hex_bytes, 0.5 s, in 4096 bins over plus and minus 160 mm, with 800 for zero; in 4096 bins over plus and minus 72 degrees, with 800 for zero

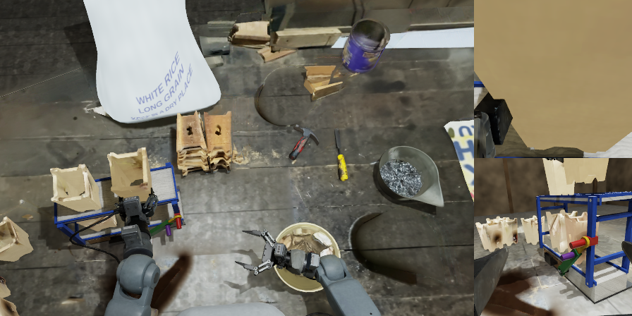R 16 1232 278, -97 -7 24, 24 0 97, 98. L -295 1107 428, -20 34 92, 98 0 21, 75. Camera 1494, 1 90 43, 100 -1 0

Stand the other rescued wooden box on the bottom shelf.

8008008008008008000806EA7F198A80780181182B
